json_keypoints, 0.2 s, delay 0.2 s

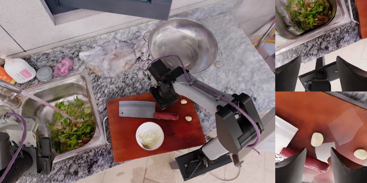R 266 -238 52, 11 2 -99, 20 -98 0, 44. L 188 227 272, 53 -23 -82, -41 -91 -1, 64. Camera 46 -25 859, 37 -13 -92, -34 -94 0
{"right": {"points": [252.4, -240.6, 171.7, 259.4, -206.9, 52.3, 272.0, -269.6, 52.5]}, "left": {"points": [125.0, 254.8, 369.9, 171.1, 188.4, 271.7, 205.8, 265.2, 272.2]}}

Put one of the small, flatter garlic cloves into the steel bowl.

{"right": {"points": [211.8, -296.3, 221.2, 239.9, -262.0, 105.3, 224.6, -323.4, 100.8]}, "left": {"points": [125.1, 254.9, 369.9, 171.0, 188.5, 271.6, 205.7, 265.3, 272.1]}}
